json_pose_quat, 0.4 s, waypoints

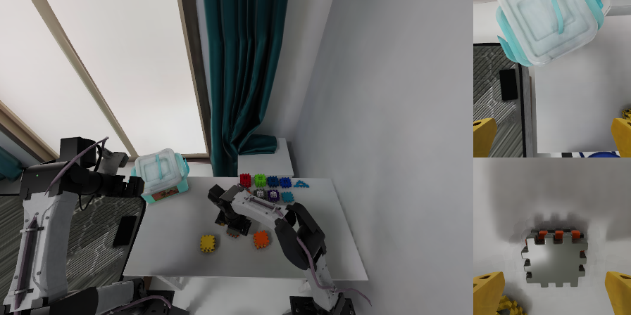R 265 3 45, 1 -1 -100, -36 -93 1, 80. L 274 352 320, 49 0 -87, -2 -100 -2, 94. Camera -56 -26 840, 67 3 -75, 4 -100 -1
{"right": {"position": [0.265, 0.003, 0.045], "rotation": [0.004, 0.983, -0.183, 0.004], "gripper": 0.080}, "left": {"position": [0.274, 0.352, 0.320], "rotation": [0.005, -0.967, 0.011, -0.254], "gripper": 0.094}}

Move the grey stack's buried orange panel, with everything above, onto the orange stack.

{"right": {"position": [0.267, 0.001, 0.020], "rotation": [0.002, 0.983, -0.183, 0.000]}}
